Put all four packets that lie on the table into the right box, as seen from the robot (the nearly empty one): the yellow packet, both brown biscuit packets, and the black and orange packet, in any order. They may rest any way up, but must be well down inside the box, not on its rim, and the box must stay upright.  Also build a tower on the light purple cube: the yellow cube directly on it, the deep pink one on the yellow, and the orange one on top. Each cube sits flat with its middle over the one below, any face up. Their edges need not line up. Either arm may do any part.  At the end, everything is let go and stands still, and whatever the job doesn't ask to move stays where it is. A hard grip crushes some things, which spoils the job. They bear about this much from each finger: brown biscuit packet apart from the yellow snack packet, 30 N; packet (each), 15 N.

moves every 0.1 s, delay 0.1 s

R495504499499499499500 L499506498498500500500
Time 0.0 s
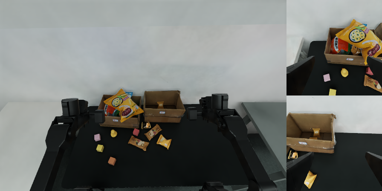C549 R573652352496568573600500505086 L429647346501563577600500499087

R490506498498497497500 L499511497497501500500
R477516496494494494500 L498526492493502501472
R468522495492491492500 L498538488489503501472
R457530493490488490494 L495550484486503501485
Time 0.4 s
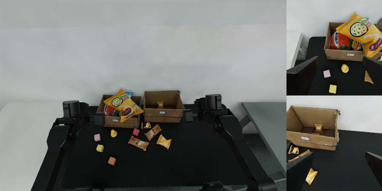C549 R567656350496572569599495511086 L428654344501569573600500498063

R453533492489486489494 L495558481484503501507
R449536491488484489500 L495561480483504501500
R450535491488484490500 L495561480483505501500
R448534491489483491500 L495561481483505501500
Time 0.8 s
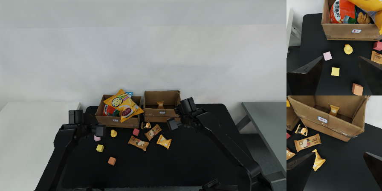C549 R548670347494583555593485533081 L426677336503583556600501493057

R449534491489483491500 L495561481483504501500
R448534492489482492500 L496561483484504500500
R449533492489482493500 L496563484485504499500
R449535491489482494500 L497556490489504500500
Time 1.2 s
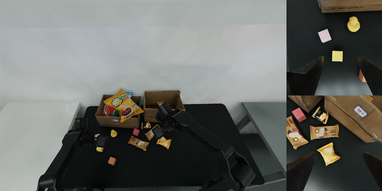C549 R528684344493592539580482557080 L424701329505593535599500487057

R448535491489481495500 L498550495492503500500
R448535492489481496500 L499534501496501500500
R449536492489481497500 L501521503
R450537492490481498500 L500509502
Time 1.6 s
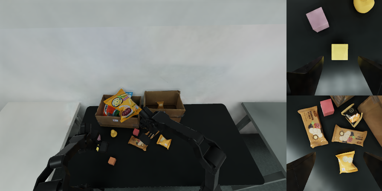C549 R507699341491597521562489578080 L423719327506596526599498484057

R451539492490481499500 L500503500
R460540494492485499500
R468540497494489500500
R483530500497495500500
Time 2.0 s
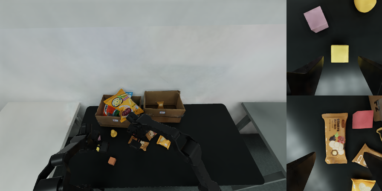C549 R490716338490599505542500591080 L423720327506596526599498484057

R492520501
R498508501
R499503500
hold
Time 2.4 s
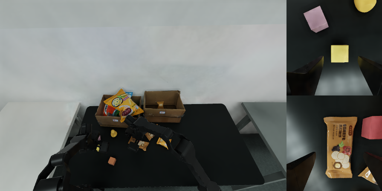C549 R487724338489599503540502592080 L423720327506596526599498484057

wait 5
R499504501 L500507501
R498509501 L500513501
R498518503 L501523502
R497524503500501500500 L502530503
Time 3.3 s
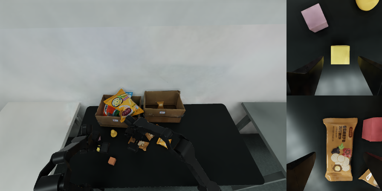C549 R487726338489599503540501592080 L423723327506596526599498484057

R498521502 L501524503
R499514501 L501515503
R500506501500500500469 L500507501500500500466
R501502500500500499469 L500503500500500500466
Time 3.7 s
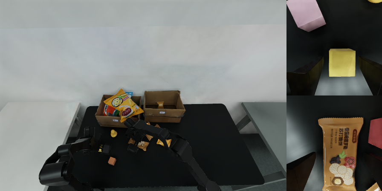C549 R486733339489599503541501591073 L424731328506596526599498484051

R500501500500500499484 L500501499500500500479
hold
hold
hold
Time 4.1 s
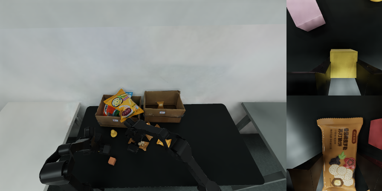C549 R486733339490599504541501591052 L424732328506596526599498484027

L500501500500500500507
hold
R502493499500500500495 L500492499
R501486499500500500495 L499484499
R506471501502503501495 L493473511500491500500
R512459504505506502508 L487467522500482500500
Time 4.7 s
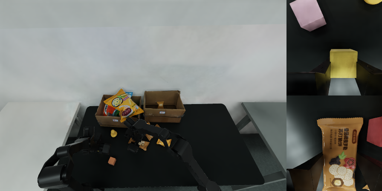C549 R487729339490599504541501591051 L423728329506596526599498485027

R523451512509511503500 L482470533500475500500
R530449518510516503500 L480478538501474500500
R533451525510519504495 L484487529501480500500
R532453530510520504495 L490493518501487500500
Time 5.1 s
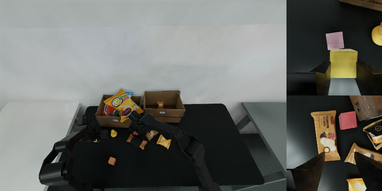C549 R495710344488598517556492583045 L417718341497596527599498517027

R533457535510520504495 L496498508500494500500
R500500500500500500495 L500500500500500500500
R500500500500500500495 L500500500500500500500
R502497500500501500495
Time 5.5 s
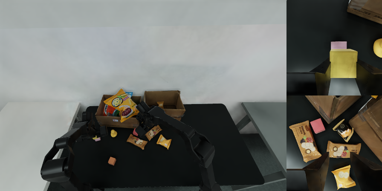C549 R503701352489596527568487572035 L416717344495596526597499524027

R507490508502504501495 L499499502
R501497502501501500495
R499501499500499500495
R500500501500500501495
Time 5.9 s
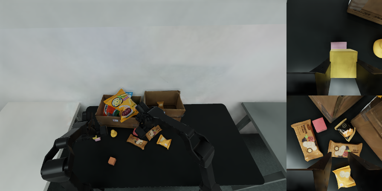C549 R504699353490596528570487571024 L416717345495596526597498525027

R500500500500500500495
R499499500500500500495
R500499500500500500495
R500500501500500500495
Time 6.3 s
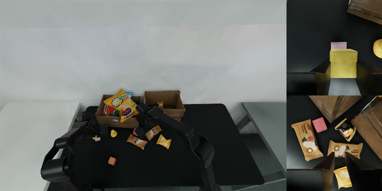C549 R504699353490596528570487571016 L416717345495596526597498525027

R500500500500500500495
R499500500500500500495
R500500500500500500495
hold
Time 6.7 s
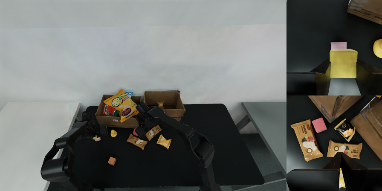C549 R504699353490596528570487570000 L416717345495596526597498525027

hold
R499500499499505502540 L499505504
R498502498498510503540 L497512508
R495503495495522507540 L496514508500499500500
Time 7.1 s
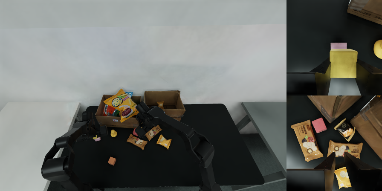C549 R504699353490596528573488568026 L415718346495596526597498525027

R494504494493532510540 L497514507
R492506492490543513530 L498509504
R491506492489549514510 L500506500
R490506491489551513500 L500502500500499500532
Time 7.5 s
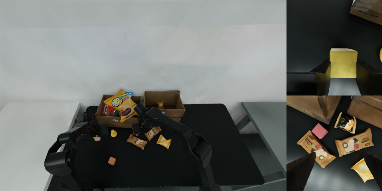C549 R501701350490597524597503525080 L414723348495596527597498525027

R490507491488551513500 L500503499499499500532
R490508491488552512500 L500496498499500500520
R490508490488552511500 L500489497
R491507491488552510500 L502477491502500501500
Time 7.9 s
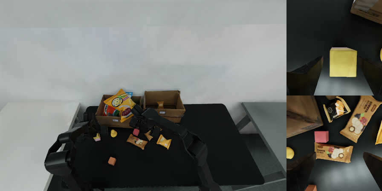C549 R497704347491598517587516453079 L414722347495596526597498526059

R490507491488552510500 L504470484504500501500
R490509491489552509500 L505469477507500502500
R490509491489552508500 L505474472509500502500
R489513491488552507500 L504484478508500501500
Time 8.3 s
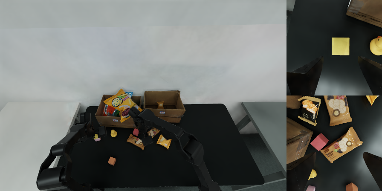C549 R494707343490599511530513406079 L416711341493594533597498525058

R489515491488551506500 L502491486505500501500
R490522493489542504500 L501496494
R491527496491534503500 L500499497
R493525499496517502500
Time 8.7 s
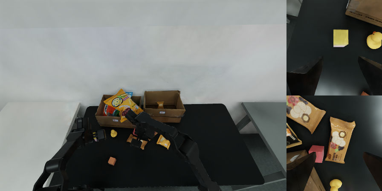C549 R490714340490599504466500406079 L416707336492592539597497526058

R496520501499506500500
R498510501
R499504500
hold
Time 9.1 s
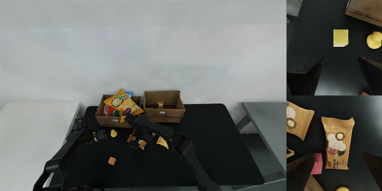C549 R488721339490599502456498410079 L416707336492592539597497526058

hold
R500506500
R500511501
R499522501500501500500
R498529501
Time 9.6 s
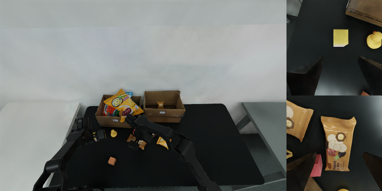C549 R488724340490599503456498410079 L416707336492592539597497525058

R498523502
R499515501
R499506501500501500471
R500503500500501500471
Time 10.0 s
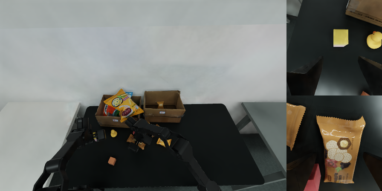C549 R487732340490599503456498410072 L416707336492592539597497525058

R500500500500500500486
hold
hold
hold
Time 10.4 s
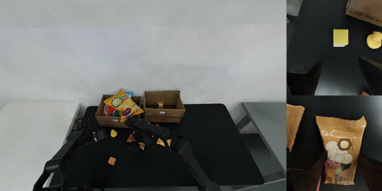C549 R488732340490599503455498411052 L416707336492592539597497525058

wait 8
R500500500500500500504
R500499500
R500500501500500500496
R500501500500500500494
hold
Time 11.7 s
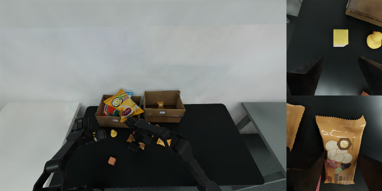C549 R487732340490599503455498411051 L416707336492592539597497525058

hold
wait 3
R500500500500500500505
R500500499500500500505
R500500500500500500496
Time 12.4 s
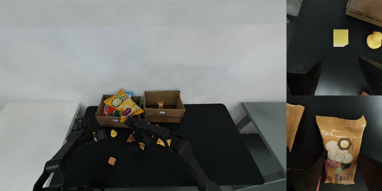C549 R487732340490599503455498411053 L416707336492592539597497525058

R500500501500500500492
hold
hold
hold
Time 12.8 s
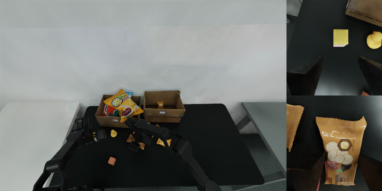C549 R487733340490599503455498411051 L416707336492592539597497525058

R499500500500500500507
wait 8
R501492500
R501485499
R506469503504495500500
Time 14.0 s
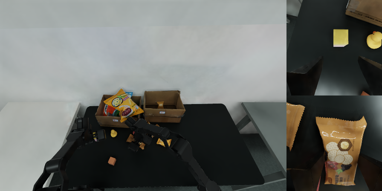C549 R487731340490599503455498411051 L416707336492592539597497525058

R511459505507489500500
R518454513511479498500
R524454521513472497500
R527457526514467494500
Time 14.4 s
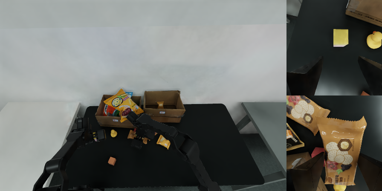C549 R492715344489599511474507404051 L416707336492592539597497525058

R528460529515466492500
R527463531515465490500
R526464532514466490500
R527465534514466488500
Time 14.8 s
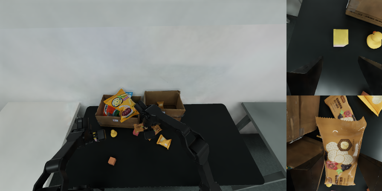C549 R503699355490597524524525406051 L416707336492592539597497525058

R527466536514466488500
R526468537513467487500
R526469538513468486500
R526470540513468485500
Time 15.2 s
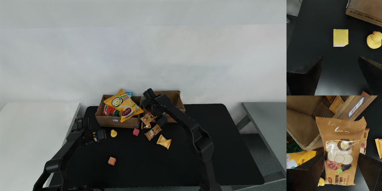C549 R514686370491593536567532434051 L416707336492592539597497525058

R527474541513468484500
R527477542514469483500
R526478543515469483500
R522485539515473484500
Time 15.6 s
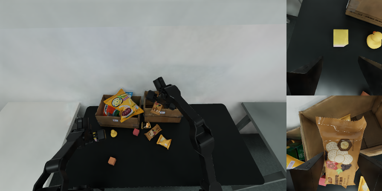C549 R525676387491587548594523476051 L416707336492592539597497525058

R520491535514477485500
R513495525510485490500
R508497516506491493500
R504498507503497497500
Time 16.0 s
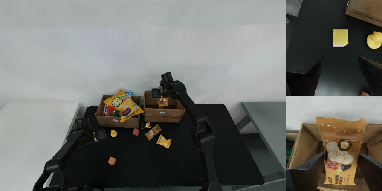C549 R532673399490581558599507507051 L416707336492592539597497525058

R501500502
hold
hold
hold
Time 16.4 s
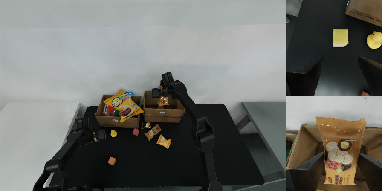C549 R532673400490580559599506509051 L416707336492592539597497525058

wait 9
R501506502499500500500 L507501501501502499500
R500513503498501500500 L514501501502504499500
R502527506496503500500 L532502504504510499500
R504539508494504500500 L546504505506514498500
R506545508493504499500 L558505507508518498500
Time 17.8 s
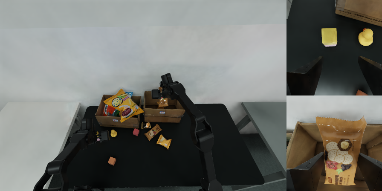C549 R533680401491582556600506507051 L425708336497590543599496516058

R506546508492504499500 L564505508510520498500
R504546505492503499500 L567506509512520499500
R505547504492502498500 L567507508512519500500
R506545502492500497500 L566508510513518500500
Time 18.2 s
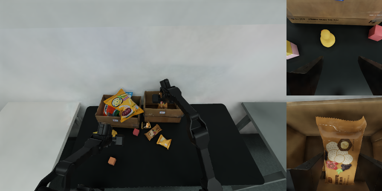C549 R535698404495588548600505501051 L451710339513583554599492487058

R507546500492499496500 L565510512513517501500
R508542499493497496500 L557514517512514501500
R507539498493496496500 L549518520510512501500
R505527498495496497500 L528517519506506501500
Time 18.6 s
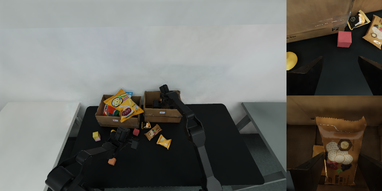C549 R538716403499592538600500503051 L475716343526574562594497465058

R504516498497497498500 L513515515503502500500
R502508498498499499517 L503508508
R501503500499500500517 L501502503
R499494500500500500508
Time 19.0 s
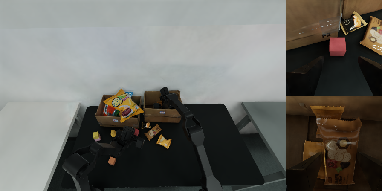C549 R540722402500594534600498506064 L480720348528571564592498461058

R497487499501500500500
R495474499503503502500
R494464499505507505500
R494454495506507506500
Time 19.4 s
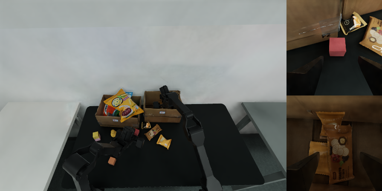C549 R538715402499593536600500503068 L480720348528571564592498461058

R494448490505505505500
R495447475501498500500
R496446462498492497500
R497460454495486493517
